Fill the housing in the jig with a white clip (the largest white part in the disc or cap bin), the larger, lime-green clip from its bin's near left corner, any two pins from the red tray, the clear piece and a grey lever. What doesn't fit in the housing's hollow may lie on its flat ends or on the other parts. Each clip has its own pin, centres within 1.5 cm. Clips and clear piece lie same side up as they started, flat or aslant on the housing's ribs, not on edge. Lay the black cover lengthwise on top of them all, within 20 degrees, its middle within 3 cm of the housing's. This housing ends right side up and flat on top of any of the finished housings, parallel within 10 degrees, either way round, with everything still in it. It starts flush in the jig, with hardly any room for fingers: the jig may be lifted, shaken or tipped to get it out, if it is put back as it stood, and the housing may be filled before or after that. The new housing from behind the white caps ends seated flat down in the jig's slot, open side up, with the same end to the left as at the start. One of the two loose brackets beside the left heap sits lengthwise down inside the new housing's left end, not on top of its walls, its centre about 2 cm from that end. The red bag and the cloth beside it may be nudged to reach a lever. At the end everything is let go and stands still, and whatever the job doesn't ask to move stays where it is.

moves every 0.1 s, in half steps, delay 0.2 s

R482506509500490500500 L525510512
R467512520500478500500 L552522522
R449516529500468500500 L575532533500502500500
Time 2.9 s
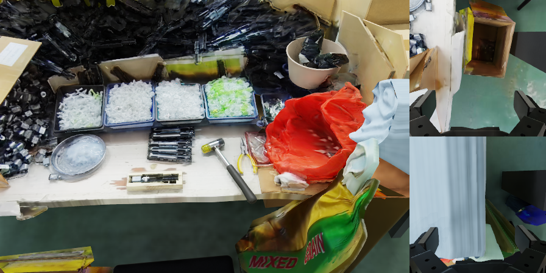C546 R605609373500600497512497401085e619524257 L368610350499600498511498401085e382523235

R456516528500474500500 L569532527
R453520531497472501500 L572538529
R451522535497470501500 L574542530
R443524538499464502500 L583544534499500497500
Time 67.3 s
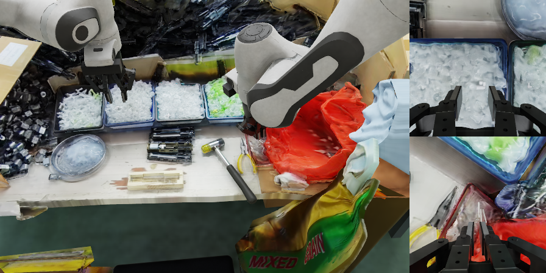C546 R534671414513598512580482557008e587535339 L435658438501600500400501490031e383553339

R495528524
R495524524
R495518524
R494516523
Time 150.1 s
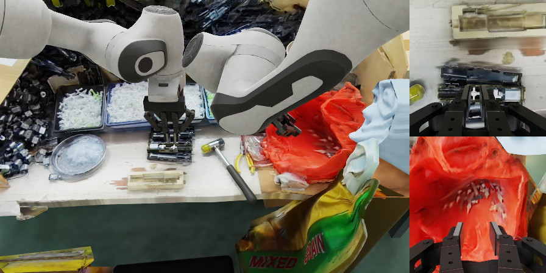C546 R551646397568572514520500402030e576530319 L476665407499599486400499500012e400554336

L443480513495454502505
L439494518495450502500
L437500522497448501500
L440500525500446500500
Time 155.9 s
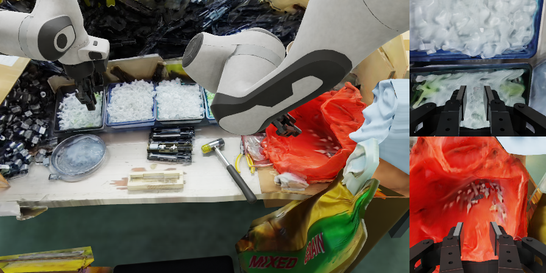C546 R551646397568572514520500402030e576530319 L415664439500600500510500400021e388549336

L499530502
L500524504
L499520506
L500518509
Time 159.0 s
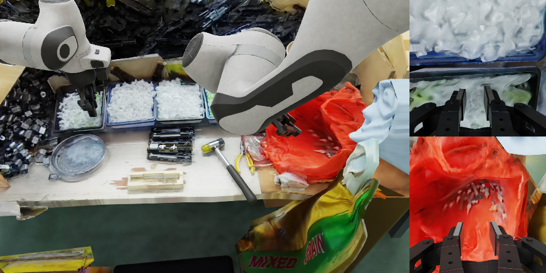C546 R551646397568572514520500402030e576530319 L415670439500600500509500400021e388552337

hold
hold
hold
hold
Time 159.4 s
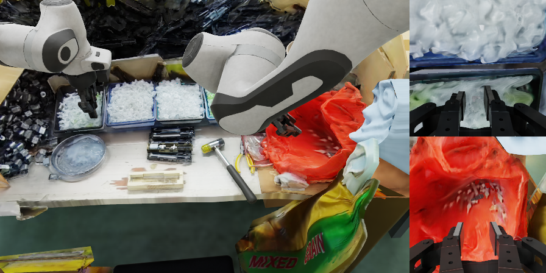C546 R551646397568572514520500402030e576530319 L415672439500600500509500400021e388552338

L500498500500500500479
L500498500500500500479
L500498500500500500482
L500498500500500500487
L500498500500500500487
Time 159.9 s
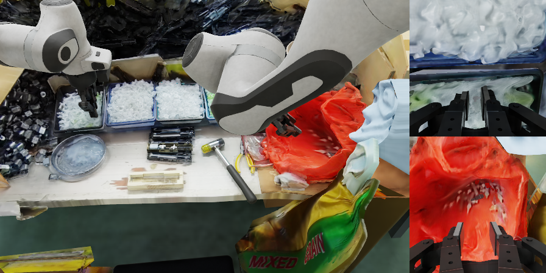C546 R551646397568572514520500402030e576530319 L415672439500600500509500400013e388552338

L500498500500500500487
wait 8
L499492497
L498484495
L498456495
L498430495
L509412485
L518404475
L544428457
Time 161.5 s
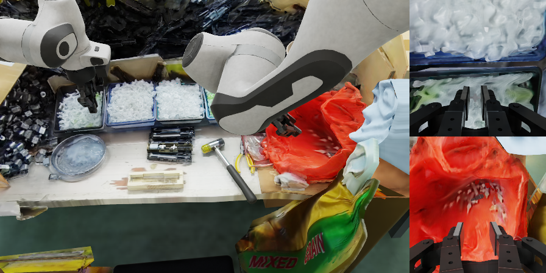C546 R551646397568572514520500402030e576530319 L415668440500600501509501400013e388551337

L563454441496502500490
L571480432496502500490
L576498425494504499490
L576502425496502500490
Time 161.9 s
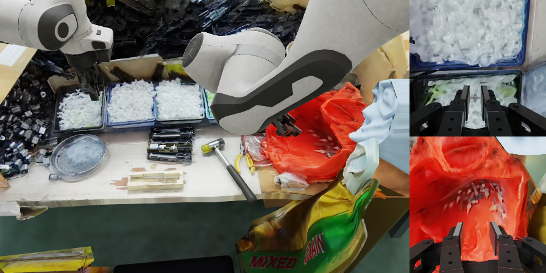C546 R551646397568572514520500402030e576530319 L421655438500600502507502400013e389545332

L570502433496502500490
L570500435
L571498438500502500490
L565498440
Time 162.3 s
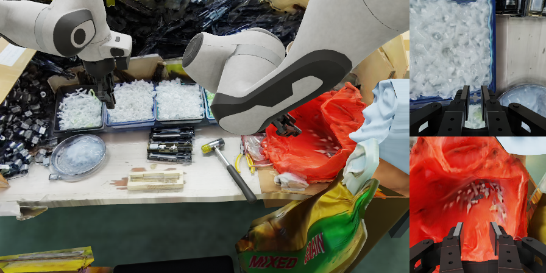C546 R551646397568572514520500402030e576530319 L434656430500600500504500400013e393543329

L568498439502502501490
L569498437502502501490
L565498440500502500490
L568500439500504500490
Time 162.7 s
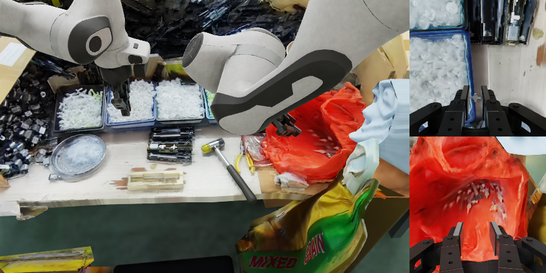C546 R551646397568572514520500402030e576530319 L446656422500600500502500400013e397541327

L569502442
L567504445502502501490
L549526456
L530542468
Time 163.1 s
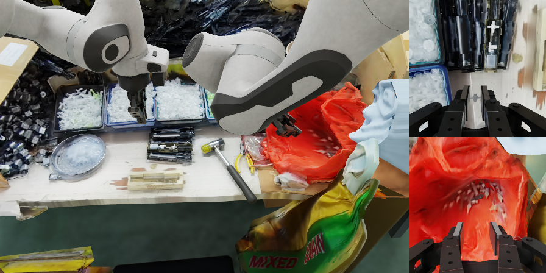C546 R551646397568572514520500402030e576530319 L458656415500600500499500400013e401540325

L513554477
L506558487
L503554493
L502546496
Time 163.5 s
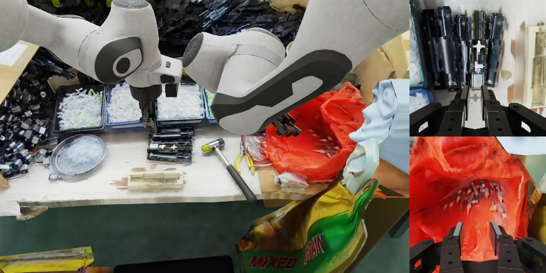C546 R551646397568572514520500402030e576530319 L464660410500600500498500400013e403541324

L502538496
L501534498
L499530497
L499530497
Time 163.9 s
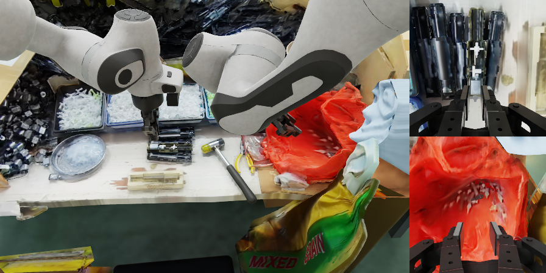C546 R551646397568572514520500402030e576530319 L464665409500600500498500400013e404543326

L497532497
L497528497
L498522499
L498516499
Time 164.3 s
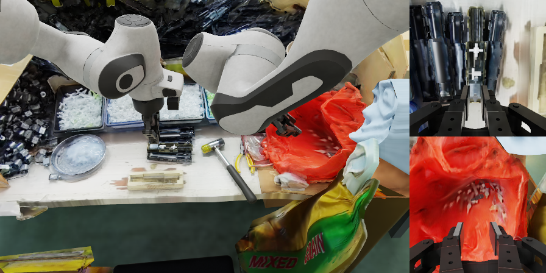C546 R551646397568572514520500402030e576530319 L464668409500600500498500400013e404544327

L498512499
L498512499
L498512499
L498510499
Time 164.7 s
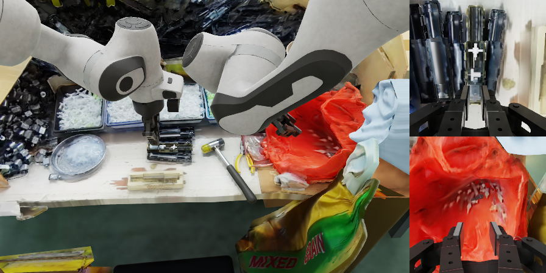C546 R551646397568572514520500402030e576530319 L464669409500600500498500400013e405545327

L498508499
L500504500
hold
hold
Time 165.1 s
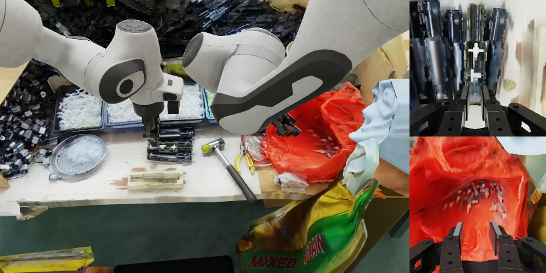C546 R551646397568572514520500402030e576530319 L464671409500600500499500400013e405545327

hold
L501502503
L503506503
L503508503
L503512503
L502514501
L502514501
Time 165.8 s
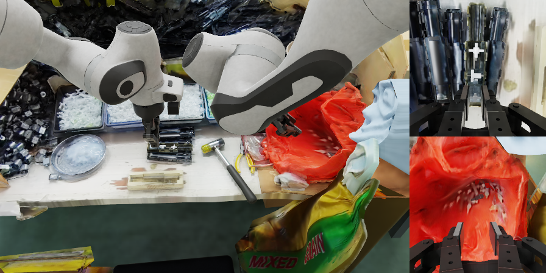C546 R551646397568572514520500402030e576530319 L464671409500600500499500400013e405545327

L502510501
L502506501
hold
hold
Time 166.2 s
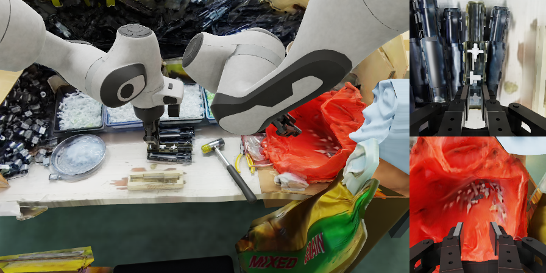C546 R551646397568572514520500402030e576530319 L464673408500600500499500400013e406546328

hold
L501500503500502500514
L501500503500502500508
L501500503500502500508
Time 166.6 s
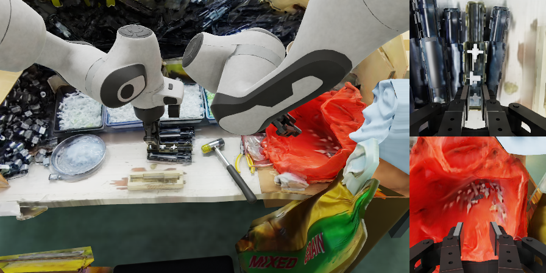C546 R551646397568572514520500402030e576530319 L464673408500600500499500400013e406546328

hold
hold
hold
hold
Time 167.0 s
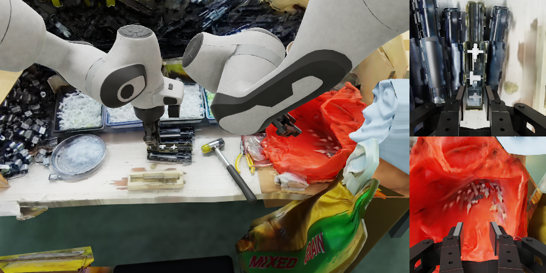C546 R551646397568572514520500402030e576530319 L464673408500600500499500400021e406546328

hold
hold
hold
hold
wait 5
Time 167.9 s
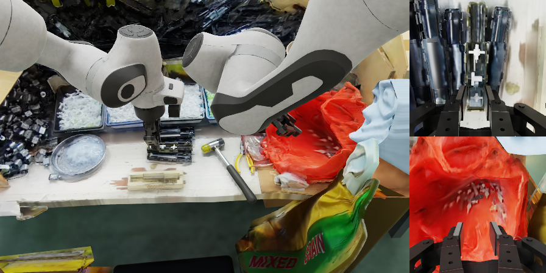C546 R551646397568572514520500402030e576530319 L464673409500600501499501400021e406546328

R523516502 L499494497498500499505
R548534507 L497488497498500499505
R566546511 L496484494
R578554512 L496464494
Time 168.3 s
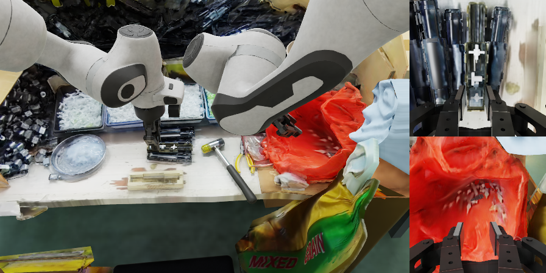C546 R552647397568572514520500402030e577530319 L464673409500600501498501400024e406546328

R581558511 L495446491
R575556510 L495434491
R566554509 L492414488
R560556508 L493402486
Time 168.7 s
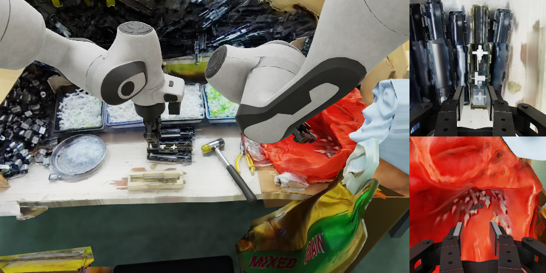C546 R563655399568572513521498402030e578529321 L464671410500600502498502400026e405546327

R554556507 L486394496
R552560506 L480392506
R539548507 L478416505495498497500
R523534506 L470428517495498497500
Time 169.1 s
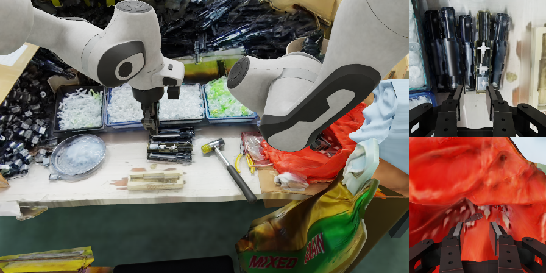C546 R573662399568573513521498402030e579530323 L464659412499600502497502400026e404541324

R507520508 L467436529493498497500
R500510509 L466440535493498497500
R498508510 L464436545493498497500
R498508510 L464436549493498497500
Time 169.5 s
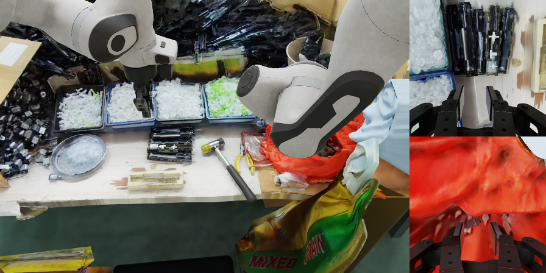C546 R577666399568573513521498402030e579531324 L460648417498600503497503400026e402539323

R498508510 L468440549493498497500
R498508508 L469442554494498495500
R499506506 L471446557494498495500
R499504506 L471450557494498495500
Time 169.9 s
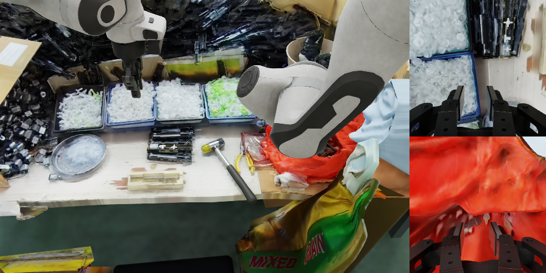C546 R577667399568573514521499402030e578531325 L454638425498600503498502400026e399539324

R499502506 L472450560494498495500
R497500505 L471448562494500495500
R497500503 L474450561494500495500
L472454566498496495500
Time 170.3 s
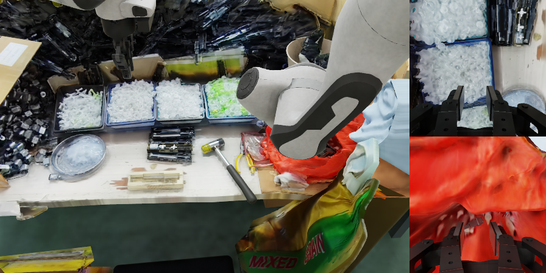C546 R577667400568572514520500402030e578532325 L448630434498600502498502400026e398542327

L471458572501492494500
L472464571501492494500
L467474575505486494512
L466484579509480495512
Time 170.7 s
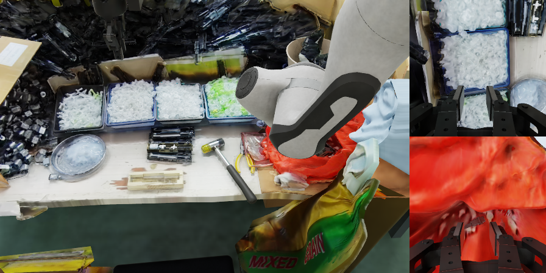C546 R577667400568572514520500402030e578532325 L442623444498600504500504400026e398547331

L467492577510478493509
L477496555507480494500
L484496550507480494512
L487496542507482494512
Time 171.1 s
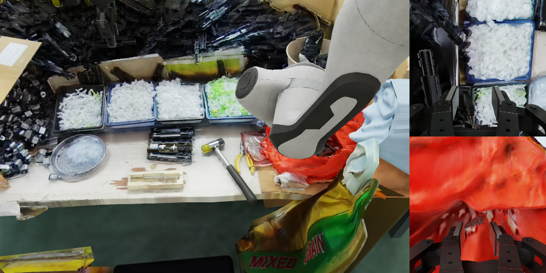C546 R577667400568572514520500402030e578532325 L436620455498600509506510401038e397553336

L488494541507482494509
L489494539506484496500
L490494535506484496500
L490496531504486495500
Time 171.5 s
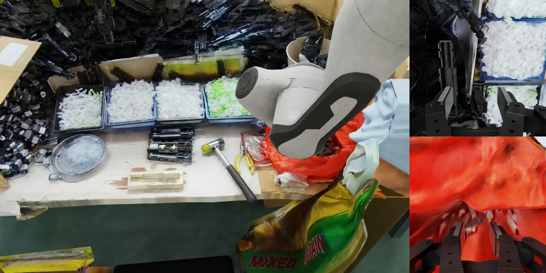C546 R577667400568572514520500402030e578532325 L434620461498599512511513401050e397557339

L491496524503486497500
L492496523503486497500
L491494520503488497500
L492494518503488497500
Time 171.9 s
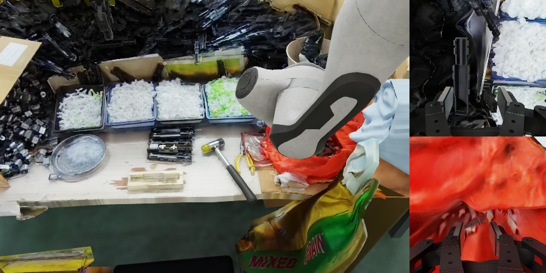C546 R577667400568572514520500402030e578532325 L432620466498599516516516403050e398561341

L494494513501490498500
L497496507501490498500
L497496503499492497500
L497496501499492497500
